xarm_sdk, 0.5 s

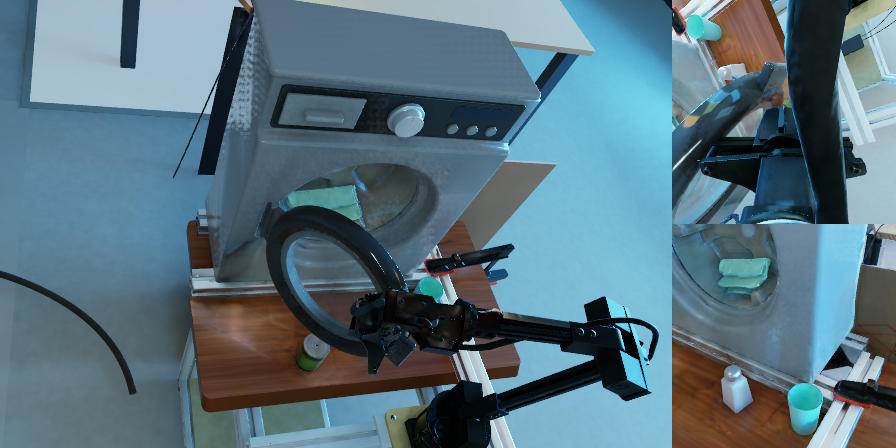R 84 153 254, 19 -30 -93, -87 39 -30, 0. Camera -203 497 918, 54 -37 -75, -21 -93 31
arm.set_servo_cartesian([83.8, 153.4, 253.9, -162.1, -11.1, -117.7])
arm.set_gripper_position(0)

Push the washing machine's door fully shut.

arm.set_servo_cartesian([123.4, 95.2, 256.5, -153.4, 1.3, -131.7])
